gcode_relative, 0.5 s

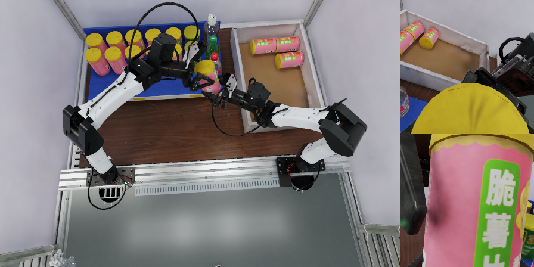R 270 -28 246, 50 87 -1, 87 -50 0, 70. L 283 -24 300, 3 -91 -41, -93 -18 33, 85. Camera -181 21 1031, 32 -1 -95, -6 -100 -1

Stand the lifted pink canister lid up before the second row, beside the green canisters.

T1 G91 G1 X0.1 Y-0.1 Z0.4 A0.0 B-0.2 C0.2 S62.3
T2 G91 G1 X0.3 Y0.2 Z0.0 A-0.2 B-0.1 C-0.1 S60.7
